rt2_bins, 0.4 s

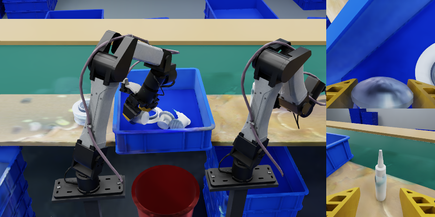R 312 -400 118, 92 33 -20, 34 -94 1, 49. L 277 85 65, 2 45 -89, 73 -61 -30, 62. Camera -766 83 857, 80 -8 -59, -9 -100 0

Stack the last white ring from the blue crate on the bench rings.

0 128 128 128 128 128 128 121 122 129 109 128 128 133 99
